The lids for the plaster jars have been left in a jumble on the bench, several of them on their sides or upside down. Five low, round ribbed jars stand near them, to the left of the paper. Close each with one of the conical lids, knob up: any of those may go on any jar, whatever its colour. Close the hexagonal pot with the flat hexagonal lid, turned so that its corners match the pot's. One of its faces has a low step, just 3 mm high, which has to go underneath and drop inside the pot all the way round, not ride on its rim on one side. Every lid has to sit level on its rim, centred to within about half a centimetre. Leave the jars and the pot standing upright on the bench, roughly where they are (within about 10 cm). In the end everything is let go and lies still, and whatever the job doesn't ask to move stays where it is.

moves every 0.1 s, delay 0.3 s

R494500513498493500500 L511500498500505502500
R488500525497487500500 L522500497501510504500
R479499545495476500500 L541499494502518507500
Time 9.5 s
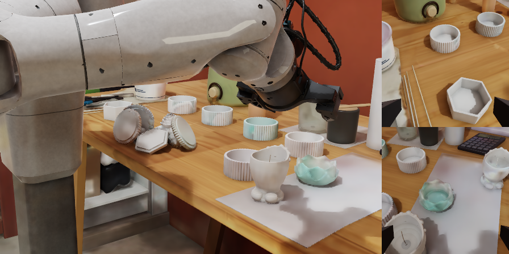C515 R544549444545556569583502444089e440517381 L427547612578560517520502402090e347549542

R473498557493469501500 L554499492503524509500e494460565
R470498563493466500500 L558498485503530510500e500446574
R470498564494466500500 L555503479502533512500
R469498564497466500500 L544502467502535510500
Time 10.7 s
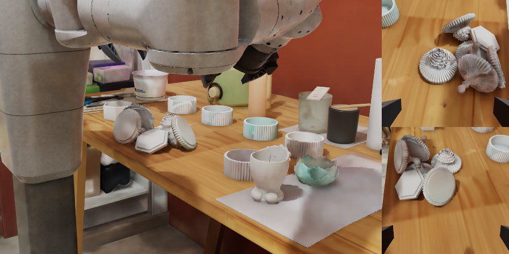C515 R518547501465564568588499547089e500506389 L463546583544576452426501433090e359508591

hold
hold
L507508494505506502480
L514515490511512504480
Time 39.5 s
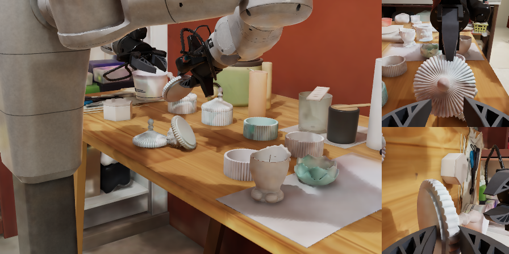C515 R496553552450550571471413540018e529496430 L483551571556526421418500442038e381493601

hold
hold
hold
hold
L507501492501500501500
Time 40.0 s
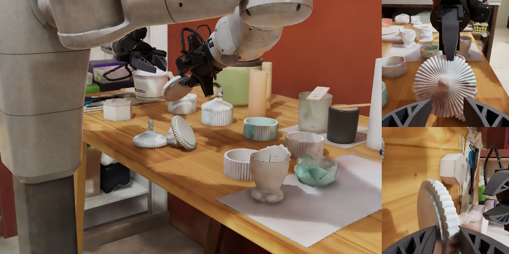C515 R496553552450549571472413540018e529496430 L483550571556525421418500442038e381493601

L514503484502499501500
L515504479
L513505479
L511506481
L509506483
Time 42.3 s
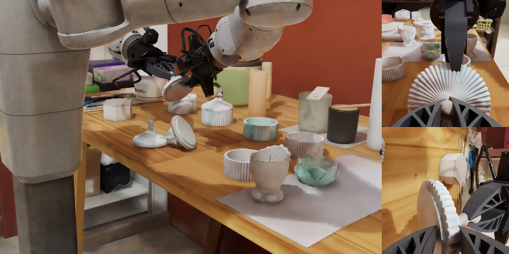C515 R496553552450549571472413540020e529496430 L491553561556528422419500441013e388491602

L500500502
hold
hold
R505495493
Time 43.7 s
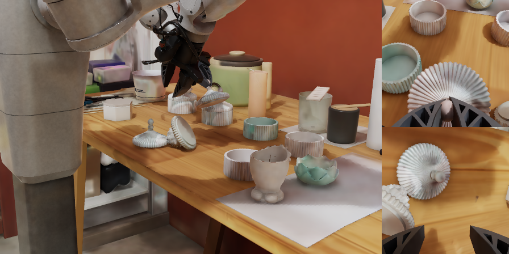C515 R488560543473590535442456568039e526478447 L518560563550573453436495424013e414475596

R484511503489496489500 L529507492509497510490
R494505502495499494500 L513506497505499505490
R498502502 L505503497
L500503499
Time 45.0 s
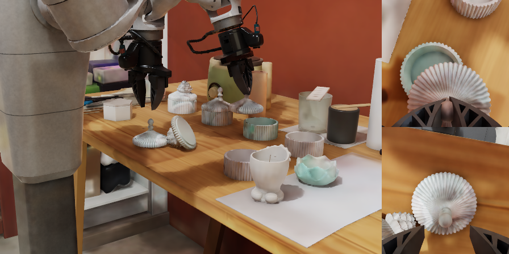C515 R477569544499600502429498571039e513469482 L539564562529594482446501416013e447472577

R500519500499500501500 L517505500
R499523499 L522509499
R500522500 L523511499
R499519500 L516512499
R499517500 L509512499
R499510500499500500461 L503511500
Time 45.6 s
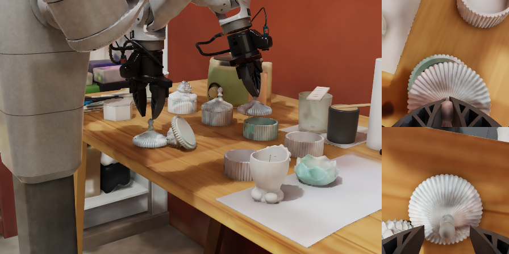C515 R477576544499600501429499571039e513472484 L546566562529594482446501416013e452475575

R499504500499500500461 L501510500
R499500500500500500476 L500506500
R499500499500499500487 L500502500
R499500499500499500487
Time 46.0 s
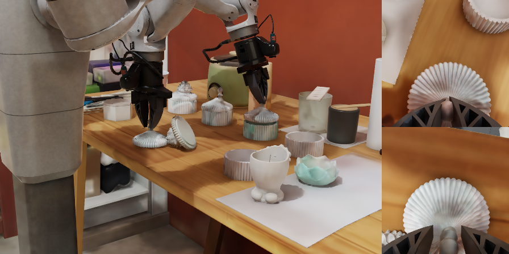C515 R477581544499600500429499571019e513475487 L549570561529594482446501416013e456480572

R499500500500500500487
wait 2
L500500500500499499522
L500500500500499499522
L500499500499500500517
hold
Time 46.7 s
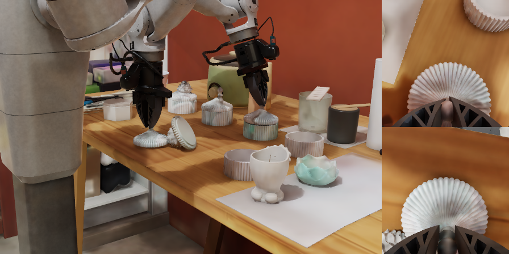C515 R477581544499600500429499571014e513475487 L549571561529594482446501416015e456480572

hold
hold
hold
R497489500 L498490501
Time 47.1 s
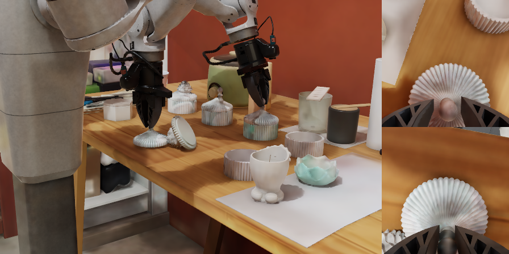C515 R477581544499600500429499571014e513474487 L550571561530594482446501416034e456480573

R495477501 L496478502
R494462504 L488466503500508497500
R493455505 L479461501500517494500
R498453502 L468470500501526492500
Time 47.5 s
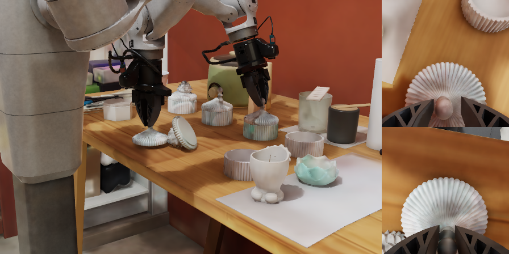C515 R476579543499600499429500571014e513473486 L549569561529594482446500416034e455479573

R504454498 L462479497501533489500
R524463484502501500490 L456486495500536490500
R540473472502502500490 L456487496500535490500
R550482464500503500490 L455494494500535489500e464501523
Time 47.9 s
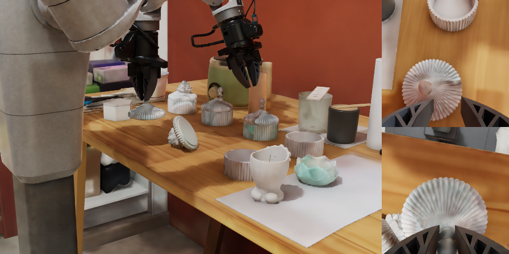C515 R475562543499600499429500571014e512466480 L539558559531591472422507437034e445469578

R551487462500503500490 L454499492500535490500e466506523
R552497462501504500490 L451509487499534490500
R551505462501504500490 L450519485499532490500
R549515461500504501490 L453523485499527493500
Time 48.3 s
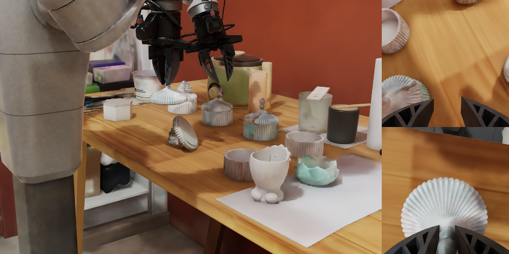C515 R488552533499600499430500571014e517463464 L523555557526587459404520481034e432466586

R548521462500504501490 L460523487499523494500
R542524466500503501490e503519462 L471517490500516496500
R536522470e501516468 L481512494500509498500
R525515479500502500490 L492505497500504498500e494508505
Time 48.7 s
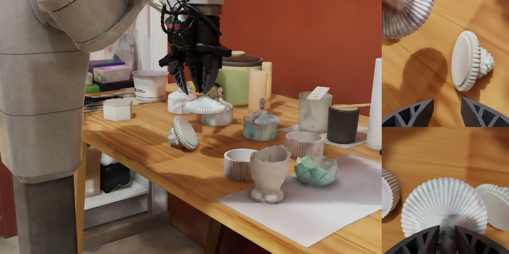C515 R512555516500600500433500574014e522469440 L501562550514584447411534531034e422470593

R517510487501503501490 L497502500e496507504
R508505495
R503502498
hold
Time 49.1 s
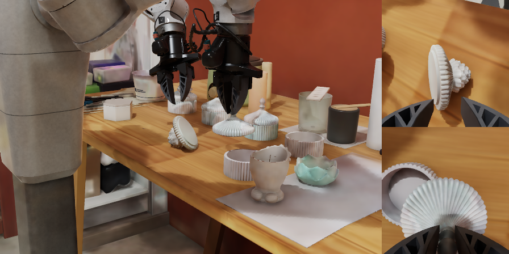C515 R524563505500600499435500576014e523476429 L494566548510584446417537542034e419472595

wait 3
R503503492 L502509495499500501500
R506507484 L505517489499499502500
R508510479 L504521485
R509511477 L503521485
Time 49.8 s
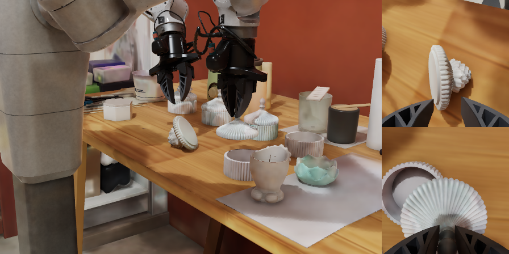C515 R526564503499600500436499577014e523478426 L494567548510583446417537541034e419473595

R506512484 L502518487
R502511491 L501516488
R499510496 L501509493500500500466
R499510499 L499503497500500501466
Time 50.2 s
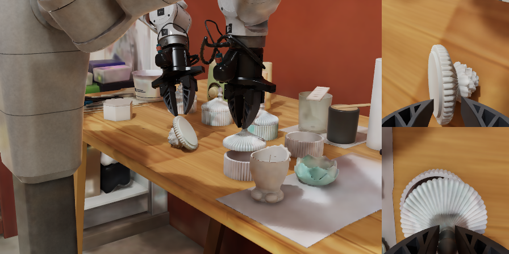C515 R529568496499600500436499576014e522482419 L496574543510583445416536540034e424476595

R499506500 L500500499500500500481
R500502500 L500501499500500500483
L500501500500500500483
L499501500500500500483
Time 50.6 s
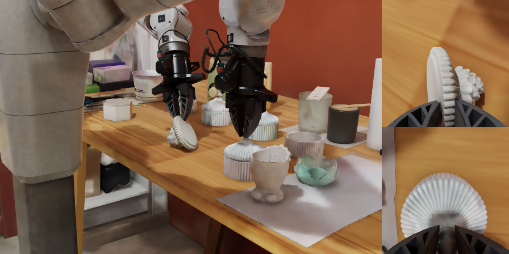C515 R529572494499600501436499577014e522485417 L497577540510583445416536540018e427478595

hold
hold
R500501500500500500522 L499488500
R500501500500500500522 L499476500
R500488500500500500517 L506462501497494502490
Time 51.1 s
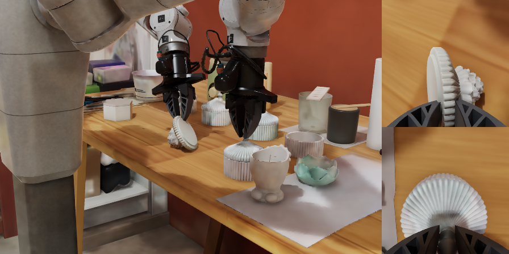C515 R529572494499600501436499577014e522485417 L497577540510583445416536540018e426477595

R500476500 L509455502494488505490
R500467509504509505535 L514467505489479511490
R499465517508518510535 L516481506485471515490
R501474523511525514522 L515492506483468517490e492516510
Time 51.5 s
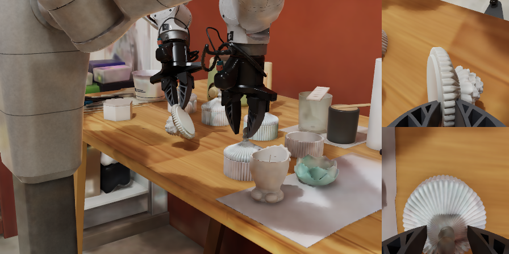C515 R529570494498600500436499577035e521484417 L496568540509582443412533533018e424474594

R499485527512530518505 L513494505483469517490e490518511
R499490528512532520500 L514494504482469517490
R498491527512531520500 L514493504482469517490
R498491527513532520500 L514493505483469517490
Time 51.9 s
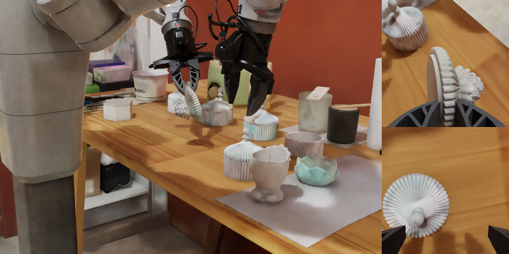C515 R528558501483597515462479590070e520482415 L502560541517572432401513489018e421476596

R498492527513532520500 L513494505483469517490
R497492526512531520500 L513494504483469517490
R495492526512531521500 L513494505483469517490
R495492525512529520500 L513492504483469517490e481512506
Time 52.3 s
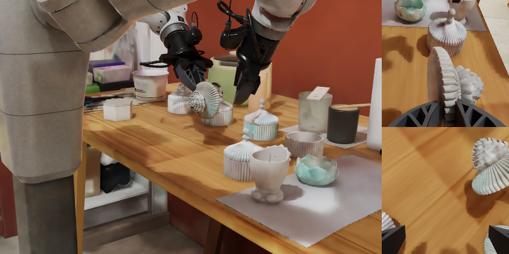C515 R527554514470584545516458589070e519486411 L508558543533560427418479446018e416480599

R495493523511527518500 L513492504483469517490e482512506
R495495516508520513500 L512492503483471516490
R494497510506513509500 L511493503484472516490
R496499505503506505500 L508494502489480511490
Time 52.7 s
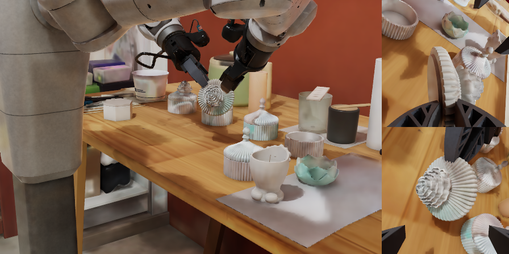C515 R527550526476565572564455562070e517493406 L513556545551555433460446426018e410484601

R497500500 L506493501493487506490
L504494502496493502490
L502495501
L502496502
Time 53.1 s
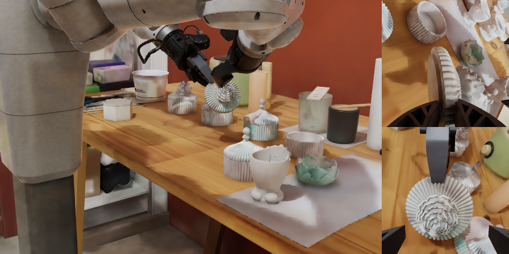C515 R525549530482557580578459547070e515496404 L517555546561554443500428431018e407485602

L502496501
L502497501
L502497501
L501497501
L501498501
hold
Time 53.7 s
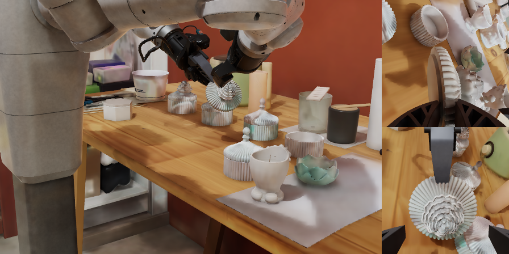C515 R525549529481557580578459547070e515496404 L518555546563554443503426433018e406485602

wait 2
R498506508
R495511516
R494515518
R495515517
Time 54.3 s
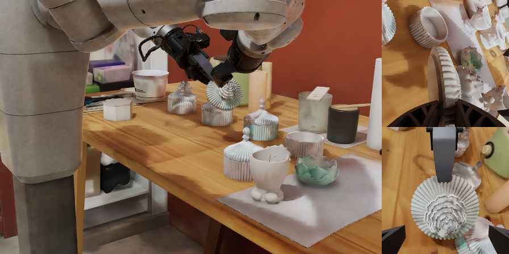C515 R525549530481557580578459547070e516495404 L518554546563554444503426433018e406485602

R496513515
R496511514
R498505508500500499460
R500502503500500499460
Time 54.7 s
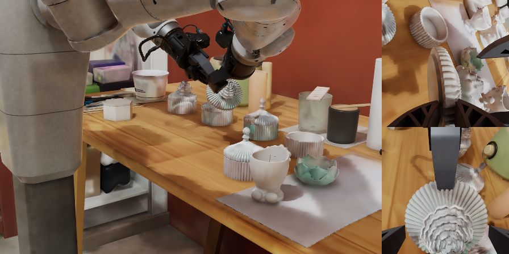C515 R523553536481557580578459547070e520493410 L518554546563554444503426433018e406485602

R501500501500500500460
R500500501500499500460
R500500501500499500460
R499501501500500500460
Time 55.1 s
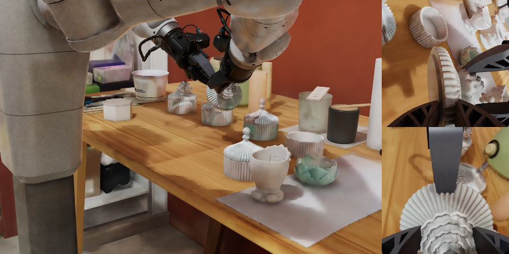C515 R523556539482557580578459547042e522492414 L518554546563554444503426433018e406485602

hold
hold
hold
hold
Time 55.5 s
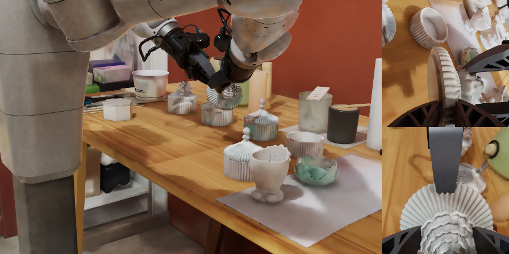C515 R523556539482557580578459547042e522492414 L518554546563554444503426433018e406485602

L500500499500500500522
L500499499500500500522
L500500499500500500517
R502499500
R502499500 L499502500
R502499500 L499502500
